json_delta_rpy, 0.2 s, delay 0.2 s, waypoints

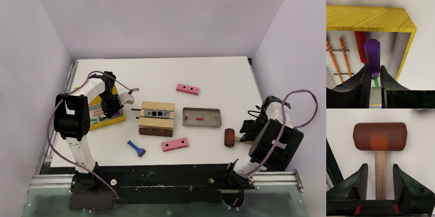R 198 -391 67, -9 2 -100, 97 -21 -9, 45. L 336 271 45, -3 -12 -99, -93 -37 7, 16. Camera -177 -4 944, 52 0 -85, -1 -100 0

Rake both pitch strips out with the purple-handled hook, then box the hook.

{"right": {"position": {"x": -0.1, "y": 0.2, "z": -0.2}, "rotation": {"roll": 0.1, "pitch": 0.0, "yaw": 0.1}, "grip": 0.50}, "left": {"position": {"x": -7.5, "y": -3.5, "z": -4.7}, "rotation": {"roll": -0.9, "pitch": 1.8, "yaw": -1.4}, "grip": 0.00}}
